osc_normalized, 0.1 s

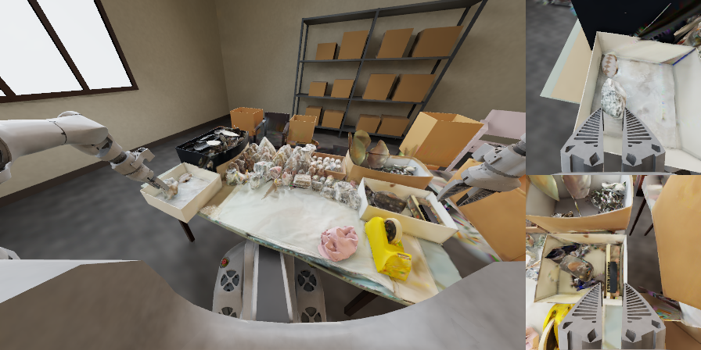R 164 -685 180, 23 -10 -97, -41 -91 0, 48. L 346 550 92, 36 -10 -93, -26 -97 0, 46. Base. Camera -234 23 587, 81 0 -58, 0 -100 -1

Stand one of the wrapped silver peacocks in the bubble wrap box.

[0.000, 0.000, 0.000, 0.000, 0.000, 0.000, 0.17, 0.003, 0.006, 0.001, 0.004, -0.004, 0.004, 0.02, 0.000, 0.000, 0.000]
